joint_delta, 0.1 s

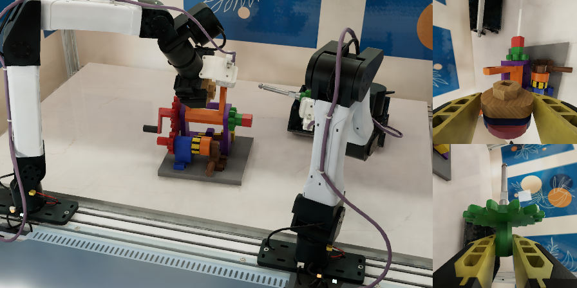R joints -15 92 25 61 -51 -84, 375 -267 159, 80 60 -7, 17 -10 98, 22. L joints -58 96 87 -49 -23 39, 278 -11 206, 59 -18 -79, -81 -7 -59, 68. Camera -816 -344 756, 82 23 -52, 27 -96 0

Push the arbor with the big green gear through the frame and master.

R532531470627468486478 L508525533477525501458
